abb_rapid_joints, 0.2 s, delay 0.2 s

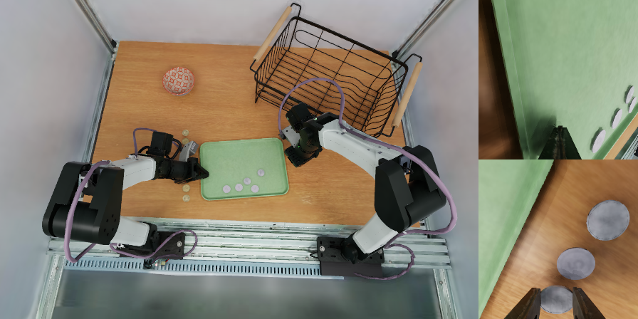R joints 28 107 67 -50 0 -7, 284 -151 26, -1 0 -100, 58 -82 -1, 22. L joints -6 93 29 -12 46 -18, 224 156 14, 8 -73 -68, 6 -67 74, 0. Camera 16 48 823, 31 0 -95, 3 -100 1
T_ROB_R: MoveAbsJ [28.4,107.0,66.8,-49.9,0.1,-7.3], vmax, fine, tool0;
T_ROB_R: g_MoveTo 22.4;
T_ROB_L: MoveAbsJ [-6.3,93.3,28.5,-11.5,46.2,-17.5], vmax, fine, tool0;
T_ROB_L: g_MoveTo 0.0;

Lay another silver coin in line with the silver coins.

T_ROB_R: MoveAbsJ [28.9,106.9,64.6,-48.3,0.2,-7.4], vmax, fine, tool0;
T_ROB_R: g_MoveTo 12.0;
T_ROB_L: MoveAbsJ [-6.5,93.8,28.2,-12.3,43.8,-17.8], vmax, fine, tool0;
